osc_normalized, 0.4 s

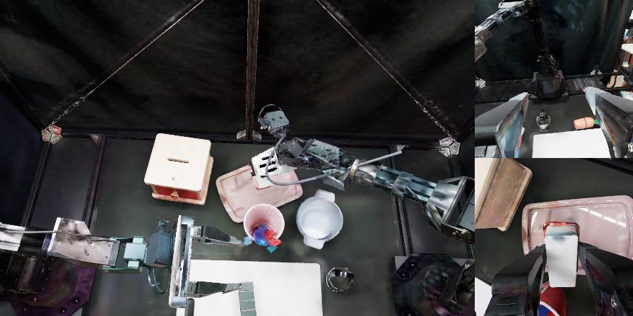R 279 -40 139, 26 40 -88, 43 -86 -26, 31. L -9 11 351, -2 -100 0, -100 2 -1, 60. Camera -151 2 1050, 45 2 -90, 4 -100 0

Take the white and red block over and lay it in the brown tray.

[0.047, 0.027, -0.192, -0.241, 0.214, -0.129, 1.00, 0.000, 0.000, 0.000, 0.000, 0.000, 0.000, -1.00]
